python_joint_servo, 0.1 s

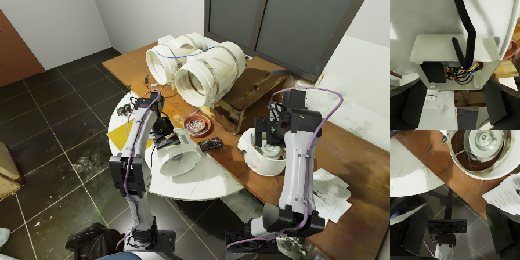R joints -12 84 110 -86 -4 -9, 275 -261 323, 50 -3 -87, -3 -100 2, 87. L joints -4 108 113 -86 10 -119, 388 120 227, 12 -18 -98, 91 42 4, 81. Camera -125 6 889, 64 2 -77, 2 -100 -2
right.servo_j([-0.208, 1.473, 1.922, -1.503, -0.075, -0.165])
right.gripper.move(0.087)
left.servo_j([-0.078, 1.890, 1.971, -1.509, 0.176, -2.084])
left.gripper.move(0.081)

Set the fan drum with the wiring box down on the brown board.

left.servo_j([-0.076, 1.905, 1.954, -1.517, 0.117, -2.069])
left.gripper.move(0.040)
